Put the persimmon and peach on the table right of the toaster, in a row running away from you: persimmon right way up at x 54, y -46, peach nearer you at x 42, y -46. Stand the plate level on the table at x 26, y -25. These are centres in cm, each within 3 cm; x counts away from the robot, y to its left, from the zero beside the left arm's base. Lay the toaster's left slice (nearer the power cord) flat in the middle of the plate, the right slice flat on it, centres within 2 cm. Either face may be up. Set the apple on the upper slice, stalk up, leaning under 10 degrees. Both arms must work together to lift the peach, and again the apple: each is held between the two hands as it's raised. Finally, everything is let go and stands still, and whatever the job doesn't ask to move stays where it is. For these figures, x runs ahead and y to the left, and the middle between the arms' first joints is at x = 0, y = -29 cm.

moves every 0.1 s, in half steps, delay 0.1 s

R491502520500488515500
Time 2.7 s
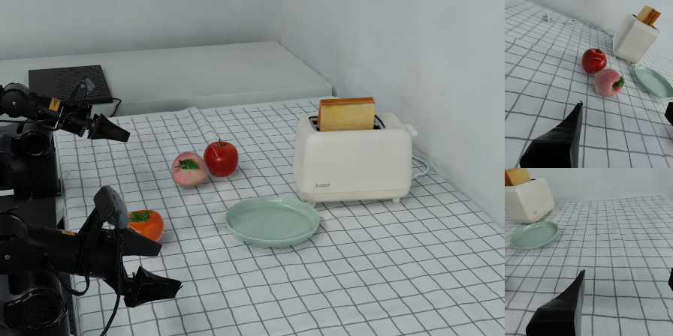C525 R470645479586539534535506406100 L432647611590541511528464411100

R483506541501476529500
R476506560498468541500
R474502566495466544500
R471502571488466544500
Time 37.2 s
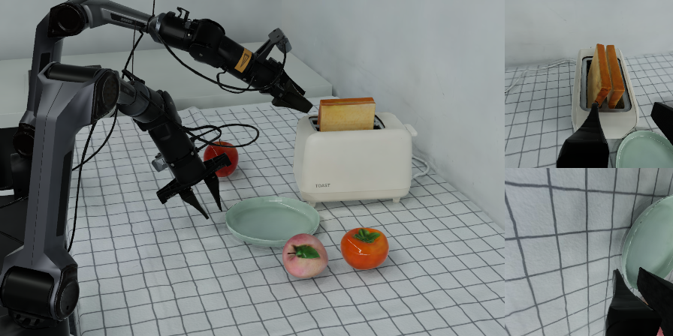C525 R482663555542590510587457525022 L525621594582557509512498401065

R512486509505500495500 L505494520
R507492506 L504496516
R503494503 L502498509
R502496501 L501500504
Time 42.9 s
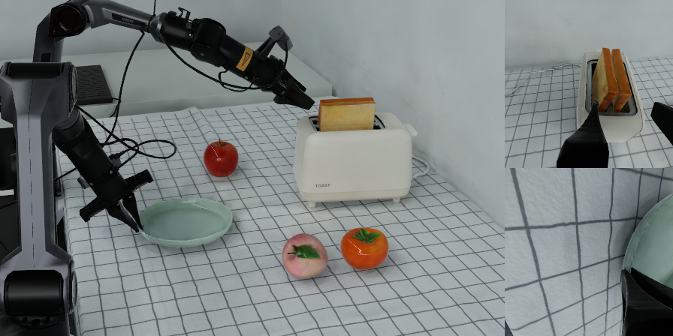C525 R447670553545588512586453522003 L526621596582555511514499401065

R501510502
R499510502
R499506502
hold
hold
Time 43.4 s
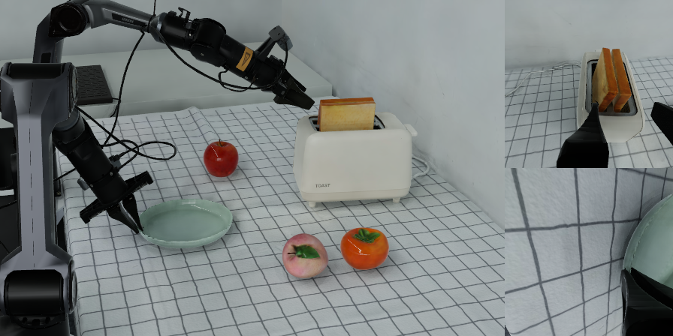C525 R447671553545588512585453523003 L526621596582555511514499401065

hold
R500502500500498500519 L515510504500502500500
R500502500500498500519 L529520508
R500502500500500500511 L539526508
L543526503499506498500
R489476493 L540520498499506498495
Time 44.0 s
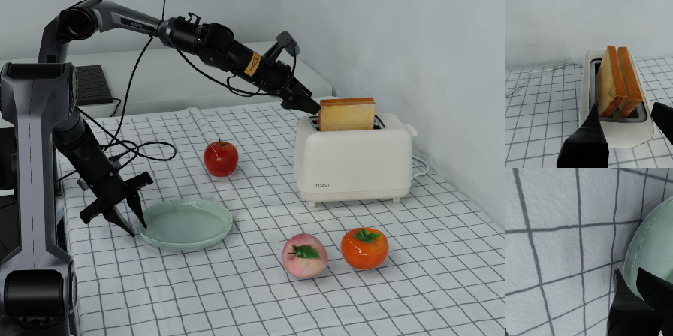C525 R447671554545588513585453524021 L530624598582556512515500401065

R476450490 L538516498499506498495
R482432473514502510500 L536512497499504498495
R491422456528504518500 L534512497499504496495
R510436445543508524508 L522506495499502496495
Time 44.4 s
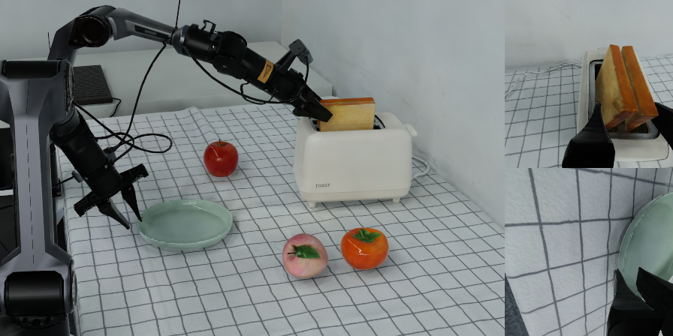C525 R445665551543589516586454522021 L536629599582557511514500401059

R527456445553512528508 L512500495499502498495
R535466447556518529508 L507494496499502498495
R534466449561520528505 L505490495499502496495
R534466451561522526506 L503494497499502498495
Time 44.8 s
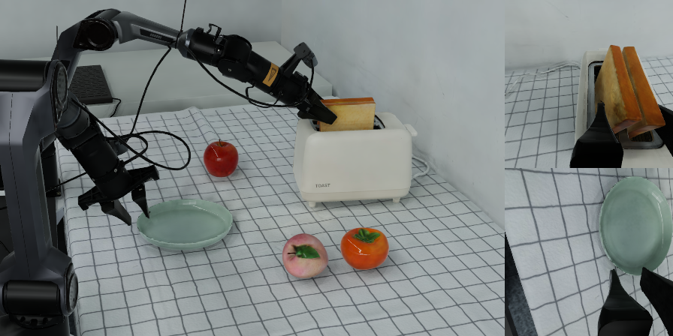C525 R450658541533587537593464504031 L538630599582556511514500401052

R535464453562524524505 L501496496499502498495
R535462453561526520506 L501496496499502498495
R535460453561528518500 L501496496499502498495
R537460452562532514506 L501498498498502499495
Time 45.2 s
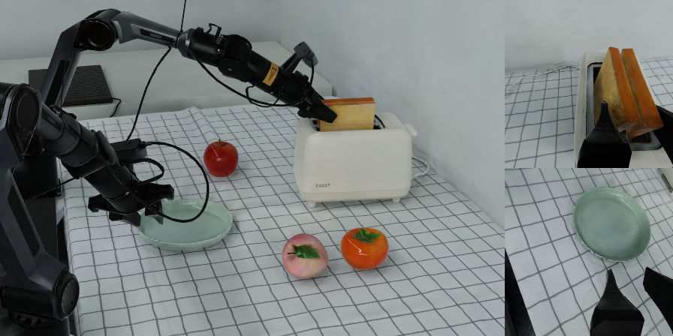C525 R457653531529575559596478480038 L538629599582556510513499401045

R539460452561534512505 L500500500500500500495
R536460456558532509506 L498500501500500500495
R534460457554530508500 L498500499500500500495
R521468476536518503500 L500500500500500500495
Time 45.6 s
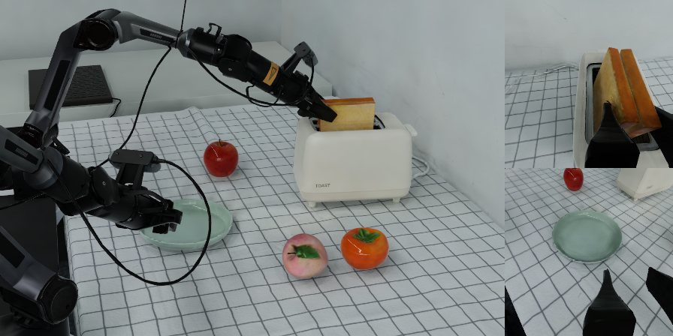C525 R463649522538557573590495457046 L538629599583556510513498401038

R508476494520508501500 L500500500500500500495
R501484502509502498500 L498500499500500500495
R501488502507502498500 L498500499500500500495
R501490502 L498500499500500500495
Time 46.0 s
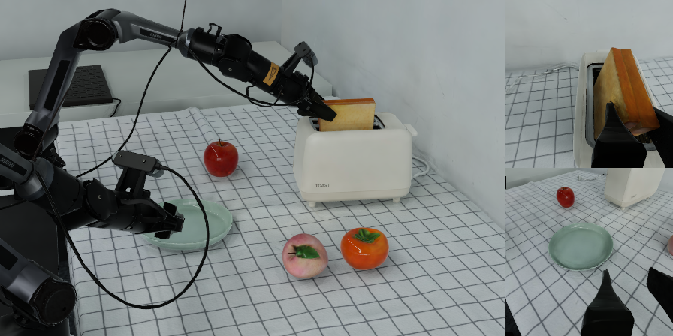C525 R465647520542550576587501451046 L539629599583556510513498401031

R501490502 L500500500500500500495
R499492502 L498484499500500500495
R499494502 L498470499500500500495
L498448499500500500495
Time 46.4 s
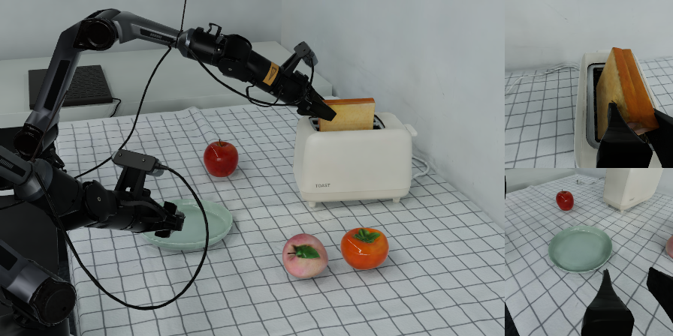C525 R465646520543548577587501451046 L538629599582556510513499401027

L498428499500500500495
L500410500501500498495
L500398500502502494508
L500394500500502492500
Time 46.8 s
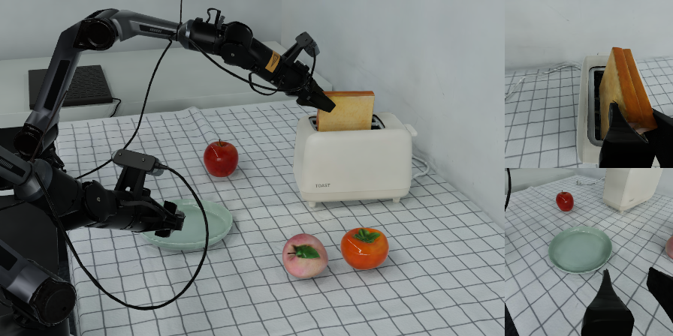C525 R465645520543548577587501451046 L538624599580559510514499401024

L501392498500502492500
L501412496500502492500
L503438497500502492500
L502462499500502492500
